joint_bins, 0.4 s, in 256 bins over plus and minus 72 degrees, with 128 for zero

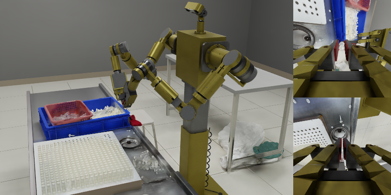R joints -49 112 -123 85 34 -108 -26, 466 -13 197, -5 50 -87, -99 11 12, 3. L joints -129 -94 123 -96 -54 94 -57, 482 39 232, 0 -71 -70, 1 -70 71, 14. Camera 941 1679 894, -32 -88 -34, -94 34 0

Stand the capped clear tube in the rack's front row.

129 127 125 129 131 129 131 66 128 128 128 128 128 128 128 30
